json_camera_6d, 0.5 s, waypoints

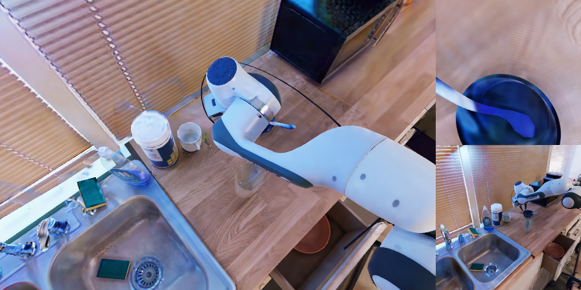R 94 -103 815, 26 17 95, -94 27 21, 28. Camera 1025, 0 -44 -90
{"arm": {"position": [0.094, -0.103, 0.815], "rotation": [0.224, 0.948, -0.228, -0.939, 0.272, 0.208], "gripper": 0.028}}

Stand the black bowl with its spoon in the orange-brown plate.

{"arm": {"position": [0.082, -0.104, 0.818], "rotation": [0.245, 0.931, -0.269, -0.941, 0.295, 0.164], "gripper": 0.028}}
